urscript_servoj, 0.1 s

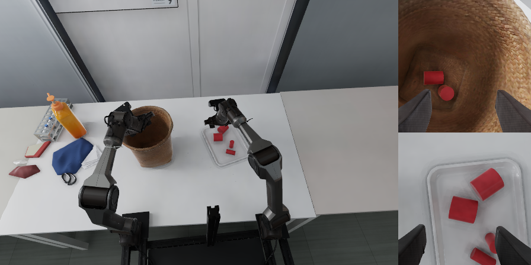R joints 27 115 -107 -2 66 13, 456 -117 170, 32 7 -94, 18 -98 -1, 67. L joints -10 87 -87 -3 63 -41, 387 236 273, 49 -9 -87, 42 -85 32, 61. Camera -192 -12 1057, 56 0 -83, -4 -100 -3
servoj([0.4702, 2.0124, -1.8629, -0.0388, 1.1545, 0.2247]) # right
rq_move(84) # right
servoj([-0.1664, 1.5237, -1.5100, -0.0483, 1.1042, -0.7171]) # left
rq_move(98) # left

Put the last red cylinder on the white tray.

halt
